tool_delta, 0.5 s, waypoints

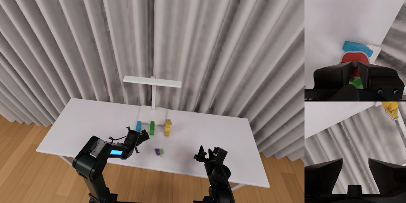R 284 754 319, 5 29 96, -89 -41 17, 48. L -107 885 466, 8 67 74, -32 -68 66, 10. Camera 983, 0 76 65, 100 -1 0

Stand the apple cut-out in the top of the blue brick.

R500500500500500500501 L480548529479474386490
